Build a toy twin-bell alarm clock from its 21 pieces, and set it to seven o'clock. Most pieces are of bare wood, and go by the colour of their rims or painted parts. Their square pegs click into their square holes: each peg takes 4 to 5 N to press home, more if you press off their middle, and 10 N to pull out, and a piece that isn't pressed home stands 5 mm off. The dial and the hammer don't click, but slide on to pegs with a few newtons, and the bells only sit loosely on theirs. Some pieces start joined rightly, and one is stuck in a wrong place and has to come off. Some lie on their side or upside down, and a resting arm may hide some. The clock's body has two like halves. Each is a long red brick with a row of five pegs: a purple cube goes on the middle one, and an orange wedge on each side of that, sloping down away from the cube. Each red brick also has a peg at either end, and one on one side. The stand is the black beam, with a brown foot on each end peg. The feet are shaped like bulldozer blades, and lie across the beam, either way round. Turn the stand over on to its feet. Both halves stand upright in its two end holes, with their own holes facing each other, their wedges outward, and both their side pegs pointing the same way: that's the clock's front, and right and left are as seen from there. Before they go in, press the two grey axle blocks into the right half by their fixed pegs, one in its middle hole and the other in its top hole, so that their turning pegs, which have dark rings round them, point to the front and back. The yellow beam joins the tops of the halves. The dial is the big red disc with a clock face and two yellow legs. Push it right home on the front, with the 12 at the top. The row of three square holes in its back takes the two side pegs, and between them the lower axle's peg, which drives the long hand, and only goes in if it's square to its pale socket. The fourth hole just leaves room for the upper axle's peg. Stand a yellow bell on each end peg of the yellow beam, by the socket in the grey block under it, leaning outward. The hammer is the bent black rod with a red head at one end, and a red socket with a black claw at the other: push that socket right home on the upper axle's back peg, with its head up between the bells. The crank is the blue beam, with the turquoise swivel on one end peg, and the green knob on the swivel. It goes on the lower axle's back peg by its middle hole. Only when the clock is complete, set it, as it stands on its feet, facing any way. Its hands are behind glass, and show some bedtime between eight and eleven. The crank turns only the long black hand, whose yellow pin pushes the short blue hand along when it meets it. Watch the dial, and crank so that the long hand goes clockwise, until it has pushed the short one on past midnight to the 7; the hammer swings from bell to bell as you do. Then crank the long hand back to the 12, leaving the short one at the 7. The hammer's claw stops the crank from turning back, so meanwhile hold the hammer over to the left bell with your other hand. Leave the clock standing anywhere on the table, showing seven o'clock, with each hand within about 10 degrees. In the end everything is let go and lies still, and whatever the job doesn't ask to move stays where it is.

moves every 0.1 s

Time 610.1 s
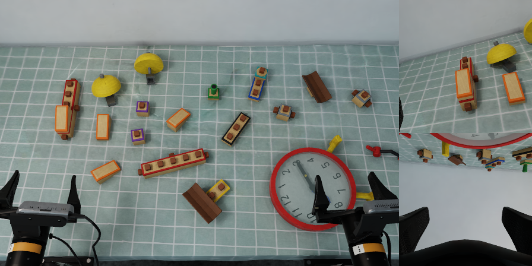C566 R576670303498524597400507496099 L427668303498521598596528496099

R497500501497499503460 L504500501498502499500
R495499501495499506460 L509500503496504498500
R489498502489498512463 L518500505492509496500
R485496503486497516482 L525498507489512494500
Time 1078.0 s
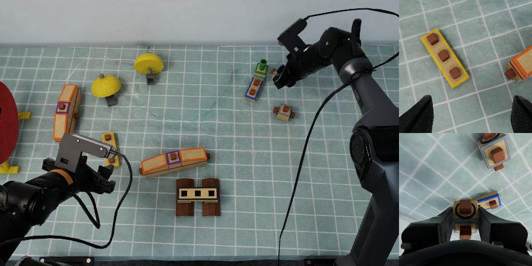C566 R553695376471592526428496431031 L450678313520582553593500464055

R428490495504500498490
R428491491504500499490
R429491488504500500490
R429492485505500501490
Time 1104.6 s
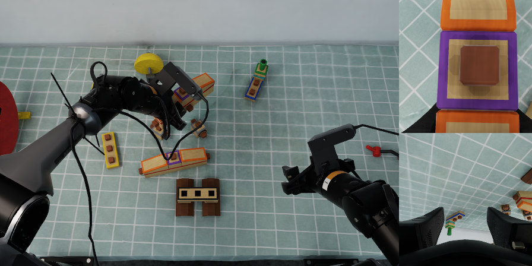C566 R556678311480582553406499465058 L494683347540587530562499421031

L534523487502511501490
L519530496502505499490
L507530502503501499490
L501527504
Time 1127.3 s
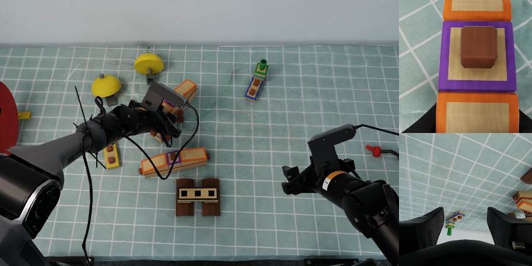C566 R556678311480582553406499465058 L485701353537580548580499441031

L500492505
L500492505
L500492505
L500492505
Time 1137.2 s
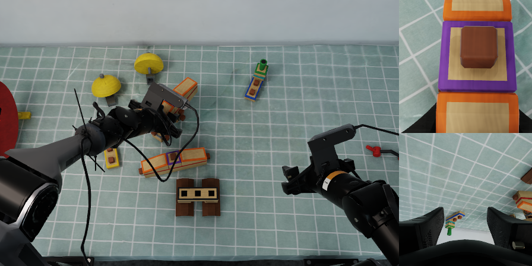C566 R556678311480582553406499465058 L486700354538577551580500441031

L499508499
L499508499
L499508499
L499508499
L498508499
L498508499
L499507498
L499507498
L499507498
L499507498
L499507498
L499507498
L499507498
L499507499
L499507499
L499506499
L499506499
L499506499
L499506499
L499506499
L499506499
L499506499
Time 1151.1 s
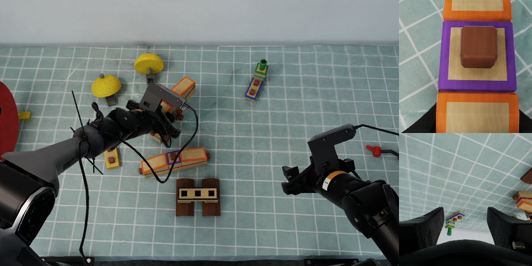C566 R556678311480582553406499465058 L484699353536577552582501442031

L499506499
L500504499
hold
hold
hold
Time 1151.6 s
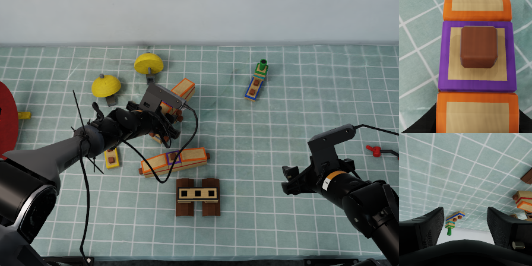C566 R556678311480582553406499465058 L484700353536578551582500442031

hold
L501502499
L501502499
L501502499
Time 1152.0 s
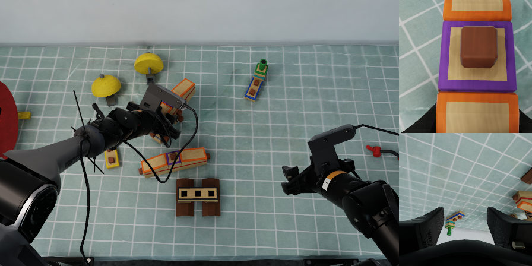C566 R556678311480582553406499465058 L485700353537578551582499442031

L500503499
L500504499
L500506499
L499507499
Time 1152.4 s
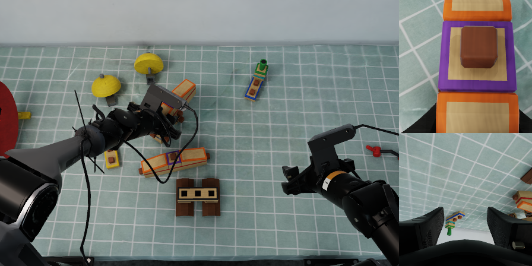C566 R556678311480582553406499465058 L485701353537578551582499442031

L499505499
L499503500
L499503499
L498503499
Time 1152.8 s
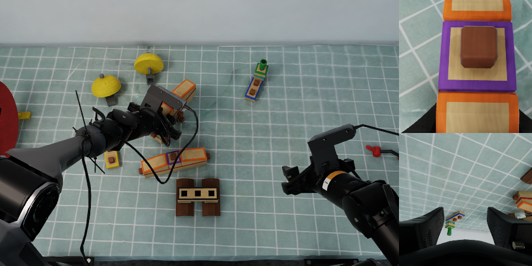C566 R556678311480582553406499465058 L485701353537577551582499442031

L498503499
L499503499
L499503499
L498503499
L498503499
L499503499
L498503499
L498503499
L499503499
L498503499
L498503499
L498503499
L499503499
L498503499
L499503499
L499503499
L499503499
L499503499
L499503499
L499502499
L499502499
L498511496498500501490
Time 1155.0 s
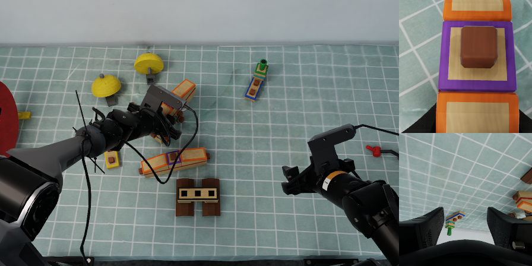C566 R556678311480582553406499465058 L485701353537578551582499443031

L498519493496501502490
L497525490495501503490
L496530487493501503490
L494535484491500504490
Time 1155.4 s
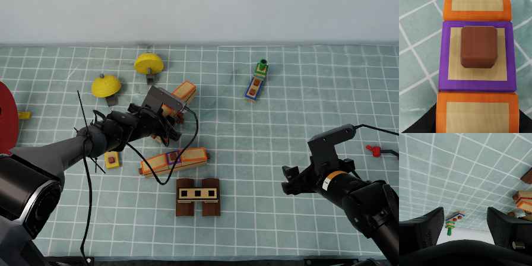C566 R556678311480582553406499465058 L485702353537578551581500442031

L492541481489500505490
L492540481489500505490
L493538482490499504490
L493536483490499504490
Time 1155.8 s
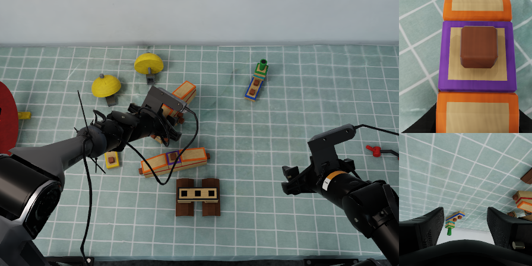C566 R556678311480582553406499465058 L485702353537578551581500441031

L493535483490500504490
L495522489494499502490
L498510495497499500490
L499505498499499500490
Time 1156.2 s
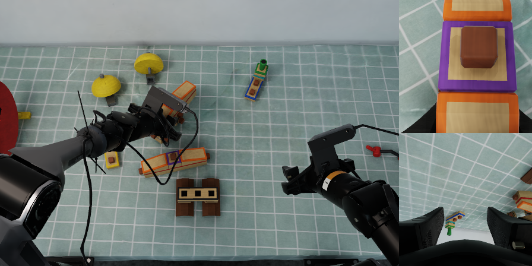C566 R556678311480582553406499465058 L485702353537578551581500442031

L500498501500499499490
hold
hold
hold
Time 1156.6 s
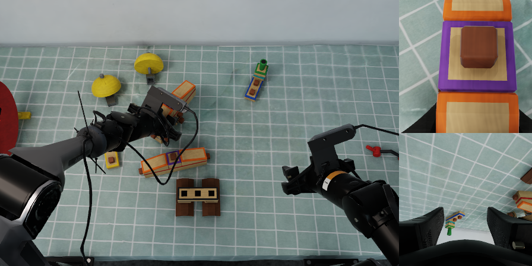C566 R556678311480582553406499465058 L485702353537578551582500442031

hold
L501499500
L501497500
L502495500
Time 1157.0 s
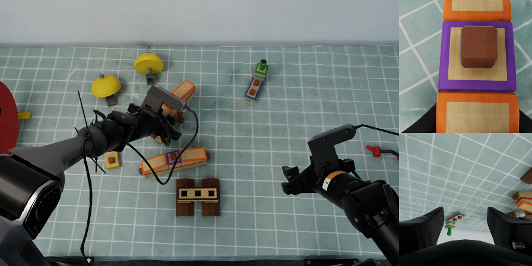C566 R556678311480582553406499465058 L485702353536578551582499443031

L502492500
L503486499500499497490
L504480499499499496490
L508473497497496492490
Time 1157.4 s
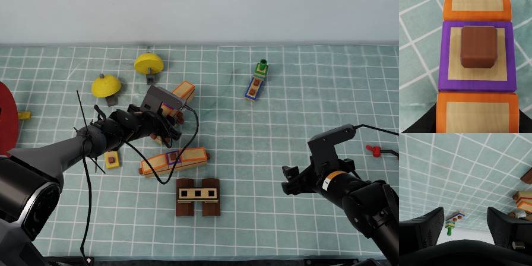C566 R556678311480582553406499465058 L485702352536579549583497444031

L509467496495494489490
L511461495493490485490
L512458494490486482490
L511457491488483480490
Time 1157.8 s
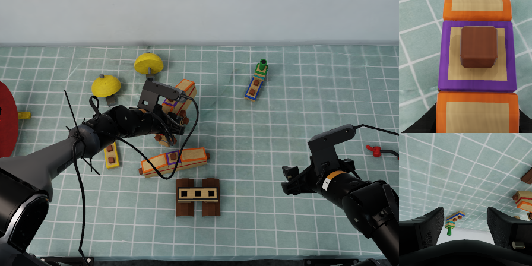C566 R556678311480582553406499465058 L488694348542579544587478456031

L510458489486482480490
L508459487485482481490
L507461486484482481490
L506463485483482482490
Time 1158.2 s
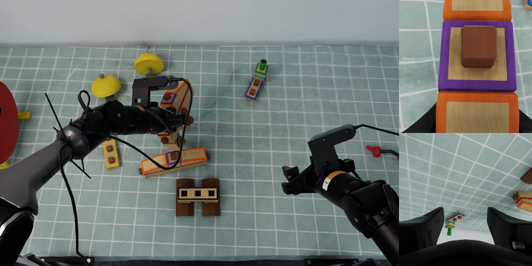C566 R556678311480582553406499465058 L490685342549579537587454483031

L506464484483481483490
L505465482482481484490
L505466481482481484490
L505469480482482485490
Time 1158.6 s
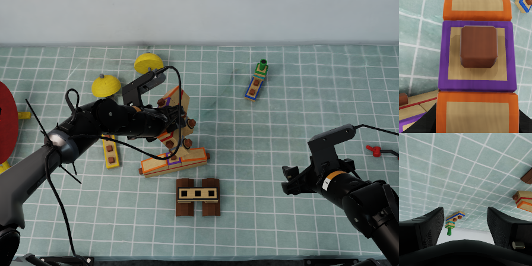C566 R556678311480582553406499465058 L491678335554579529579441516031

L504471480481482485490
L504473479481482486490
L504474478480482486490
L505476477479482486490
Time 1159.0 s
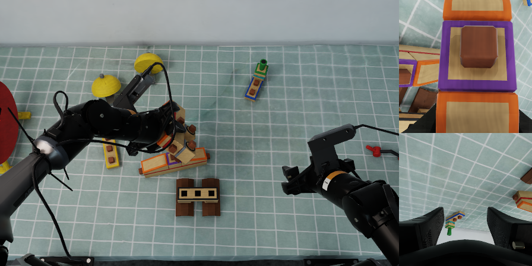C566 R556678311480582553406499465058 L491673328558579522565439546031

L505479475478482486490
L505482474478482486490
L505485473477483486490
L506486473476483487490
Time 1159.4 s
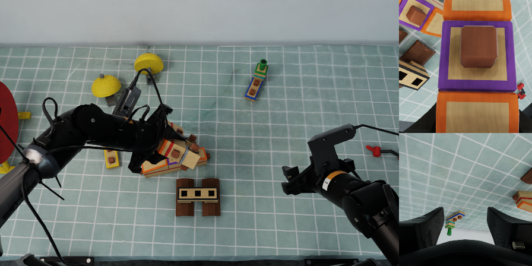C566 R556678311480582553406499465058 L492671319563576514546449572031

L506487473476483487490
L506488473476483488490
L507489473475484488490
L507490474475484488490
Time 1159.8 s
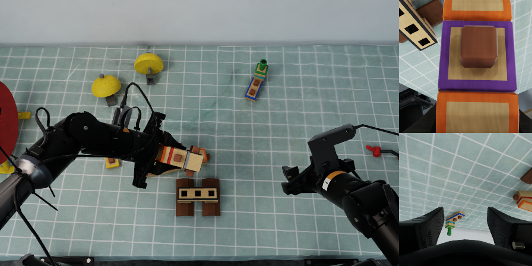C566 R556678311480582553406499465058 L494669312569572509525466591031

L507493471473484488490
L506498471474486489490
L505501475476488491490
L505503483483491492490
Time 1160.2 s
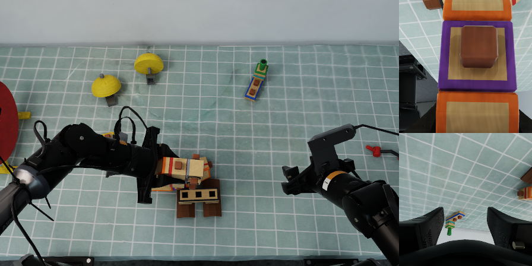C566 R556678311480582553406499465058 L495671304573568500507492599031

L505504488488494493490
L504504493494496495490
L503504497498498496490
L503501500500499497490
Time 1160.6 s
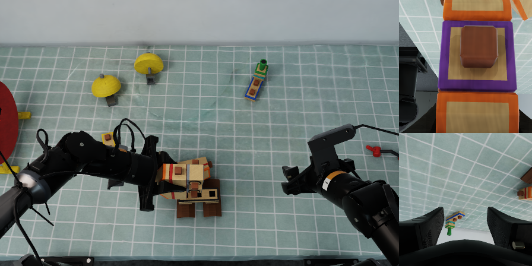C566 R556678311480582553406499465058 L495674301575566499502500600031

L503498501
L503496501
L503496501
L503496501
L503496500
L503495500
L503495500
L503495500
L503495500
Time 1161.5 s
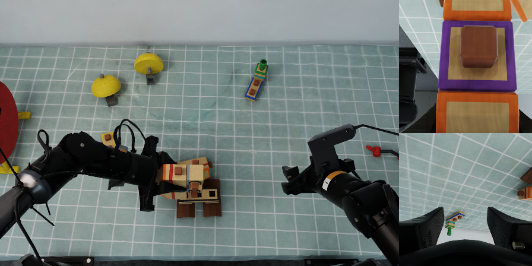C566 R556678311480582553406499465058 L495674301575566499502499600031

L503495500
L502496500
L502497500
L501498500
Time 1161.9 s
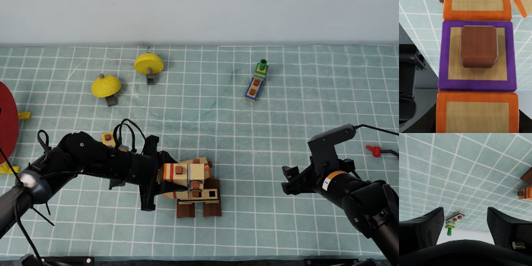C566 R556678311480582553406499465058 L495674301576564499502499600031

hold
hold
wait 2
R498500501498503502514
R495501502496505505514
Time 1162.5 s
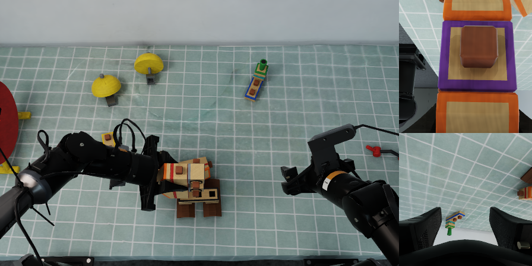C566 R556678311480582553406498466068 L496673301577564499502499600031

R491502503492510509508
R487501504489513512500
R481504505484519515500
R477506506480523517500
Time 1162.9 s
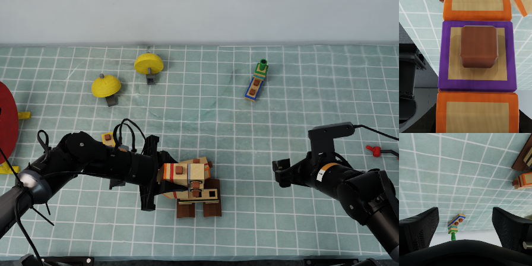C566 R551678313476585547403482482072 L496673301577564499502499600031

R474507506478525518500
R473508506477526518500
R472509505476526517500
R471509505476527516500
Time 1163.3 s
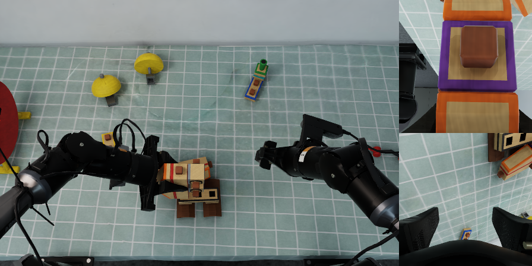C566 R542681316470590532409463518072 L496673301577564499502499600031

R470510504475527515500
R469511504474527514500
R469512503474527513500
R468513503474527512500
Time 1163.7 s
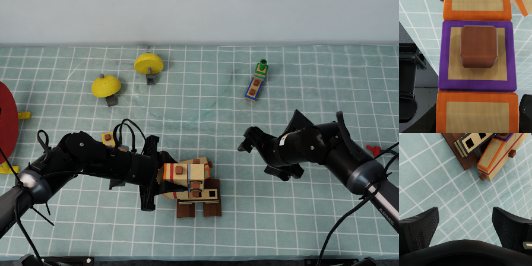C566 R532684318463591518427459554072 L496673301577564499502500600031

R467514502473527511500
R467514502472527510500
R466516501472526508500
R465517500471526507500
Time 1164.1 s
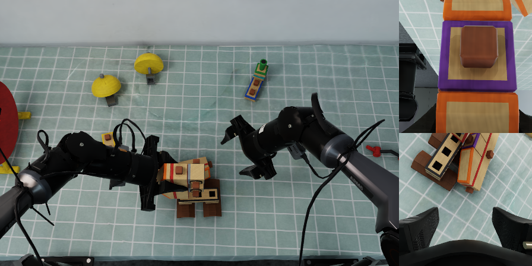C566 R521689320456590505452472583072 L496673301577564499502500600031

R468517499473524506500
R471517498476521505500
R475517497480517503500
R478517496484513502500
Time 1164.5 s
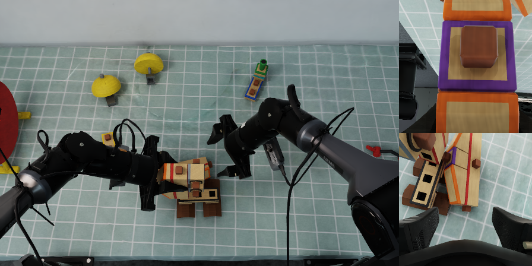C566 R512695321451587494473491596072 L496673301577564499502500600031

R484515496489509501500
R489513496493505501500
R494508499496503500500
R497504500
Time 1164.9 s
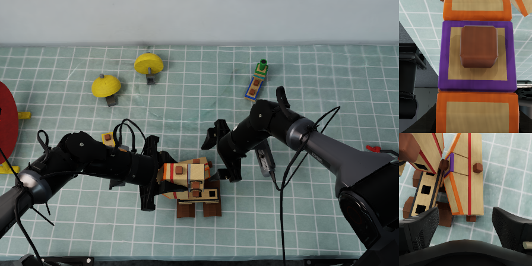C566 R509698319450586490478499598072 L496673301577564499502500600031

R499502501
R499502501
R499502500
R499502500
R499502500
R500502501
R500502501
hold
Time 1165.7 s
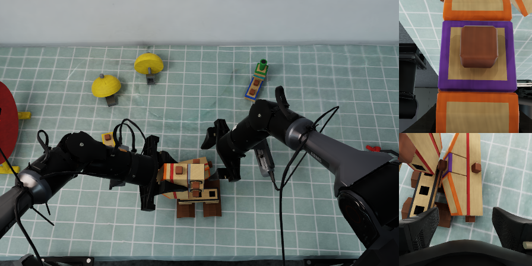C566 R509698320450586490479499598072 L496673301577564499502500600031

hold
hold
R498503499
R497506499
R496507499
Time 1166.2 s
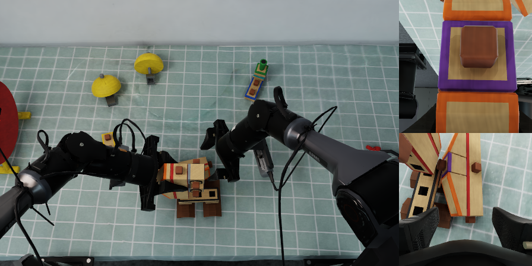C566 R508700319451586490479500598072 L496673301577564499502500600031

R495508499
R495508498500500501500
R497506498
R498507497
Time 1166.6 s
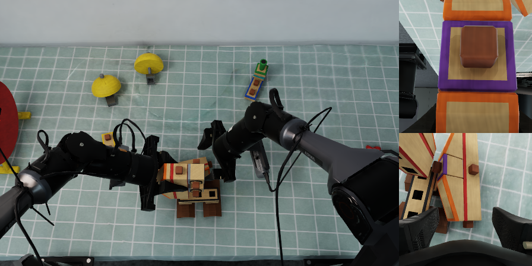C566 R507701320450586491481499598072 L496673301577564499502500600031

R498509496
R498510495
R497511495
R498509496
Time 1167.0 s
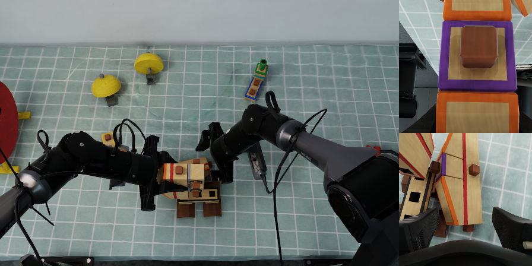C566 R505703320449586491481499598072 L496673301577564499502500600031

R498509496
R498510496
R497510495
R499508495
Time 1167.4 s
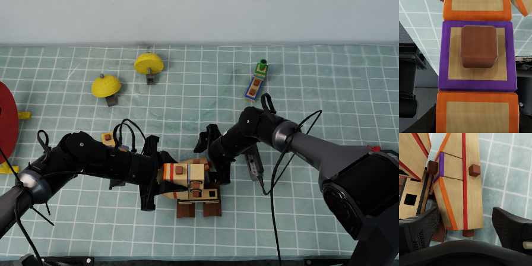C566 R504706320449586491481499598072 L496673301577564499502500600031

R499507496
R500507496
R500506496
R501504496
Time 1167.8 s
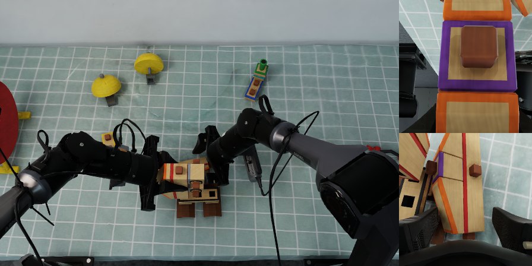C566 R503707319449586491481499598072 L496673301577564499502500600031

R502503496
R502503497
R502503497
R502503497
R502503496
R502503496
R502503497
R502502497
R502502497
R502503496
R502502496
R502502497
R502503497
R502503497
R502502497
R502502496
R502502496
R502502497
R502502497
R502502497
R502502496
R502502496
R502502497
R501502498
R501502497
R501502497
R501502498
R501502498
R501502498
R501502498500499500460
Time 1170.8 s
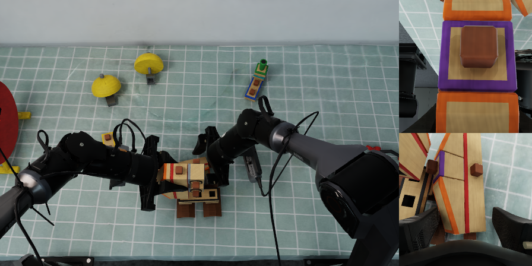C566 R503707319450586491481499598067 L496673301577564499502499600031

R501501498500499500460
R501501498500499500460
R501501498499500500460
R501501498499500500460
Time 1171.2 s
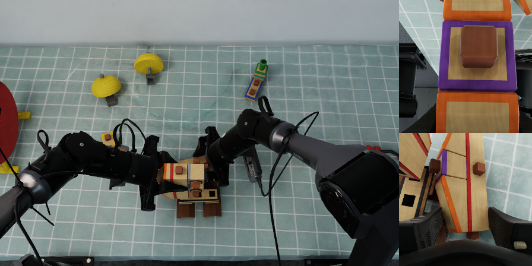C566 R503707319450586491480499598060 L496673301577564499502499600031

R501501498
R501501498
R501501497
R500501497
R500501497
R501501498
R501501498
R501501497
R500501497
R500501497
R501501497
R501501498
R501501498
R500501497
R500501497
R501501497
R501501498
R501501498
R500501497
R500501497
R501501498
R501501498
R501501498
R500501497
R500501497
R500500499
R500500502
R499499506
R497498510
R496496517
R496494523
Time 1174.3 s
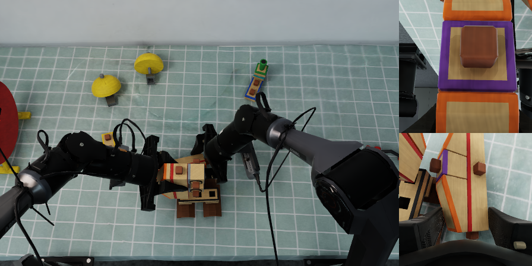C566 R502707321449585489479500598060 L496673301577564499502499600031

R496490529
R496487531
R498488523
R498484520
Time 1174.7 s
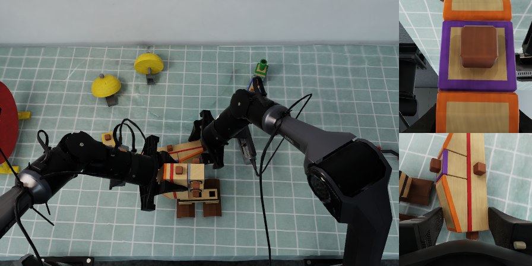C566 R500706329450586489479500598060 L496673301577564499502499600031

R497480521
R497477521
R498476519
R500483512
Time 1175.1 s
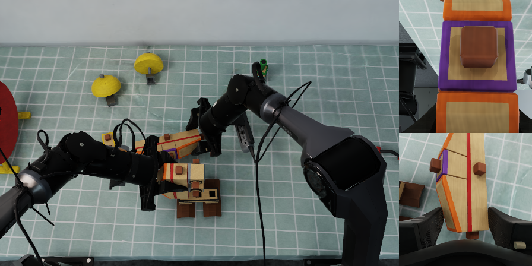C566 R499701335450586489479500598060 L496673301577564499502499600031

R501489507
R501493504
R501494504
R501493505
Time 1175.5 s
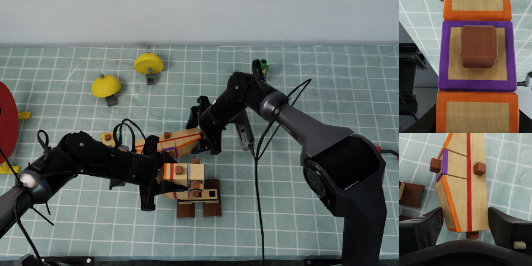C566 R499700335450586488479501598060 L496673301577564499502499600031

R501492505
R501492505
R501493504
R501493504
R501493504
R501493505
R501493505
R501493504
R501494503
R501494503
R501494503
R501494503
R501494503
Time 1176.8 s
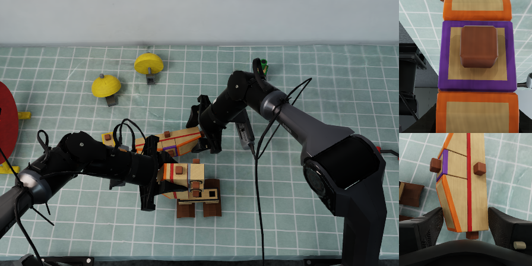C566 R499700336450586488479501598060 L496673301577564499502499600031

R500495503
R500495502
R500496501
R500497500
R500497501
R499497501
R499497501
R500497500
R500497500
R500497500
R500497500
R500497500
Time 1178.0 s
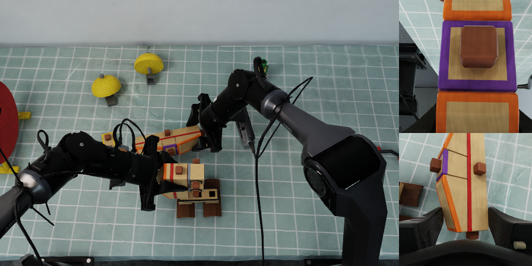C566 R499699336450586489480501598060 L496673301577564499502499600031

R500498500
hold
hold
hold
R502496500503498499490
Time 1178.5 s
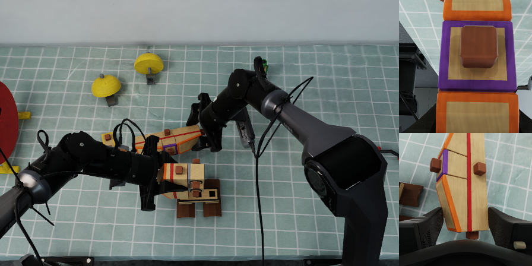C566 R499698337450586489479500598060 L496673301577564499502499600031

R504492501505496498490
R508485502509492496490
R511481501512488494490
R515474502516484491490
